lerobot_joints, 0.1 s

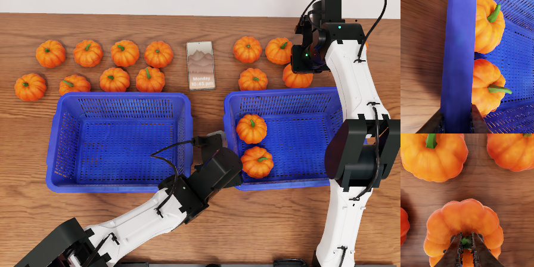R joints 0 137 126 -61 0 -2, 540 -247 95, 32 0 -95, 4 -100 2, 5. L joints -52 89 44 -1 -6 -62, 268 -49 92, 53 -45 -72, 6 -82 56, 17. Camera 46 35 896, 35 -1 -94, 1 -100 1
{"right_j1.pos": 0.4, "right_j2.pos": 136.7, "right_j3.pos": 125.7, "right_j4.pos": -60.8, "right_j5.pos": 0.2, "right_j6.pos": -2.4, "right_grip.pos": 6, "left_j1.pos": -52.4, "left_j2.pos": 88.8, "left_j3.pos": 44.3, "left_j4.pos": -1.2, "left_j5.pos": -6.2, "left_j6.pos": -61.6, "left_grip.pos": 19}

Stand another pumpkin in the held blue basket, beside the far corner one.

{"right_j1.pos": 0.7, "right_j2.pos": 126.4, "right_j3.pos": 128.1, "right_j4.pos": -65.6, "right_j5.pos": -0.4, "right_j6.pos": -3.6, "right_grip.pos": 0, "left_j1.pos": -52.3, "left_j2.pos": 89.0, "left_j3.pos": 44.7, "left_j4.pos": -2.1, "left_j5.pos": -6.1, "left_j6.pos": -61.7, "left_grip.pos": 0}
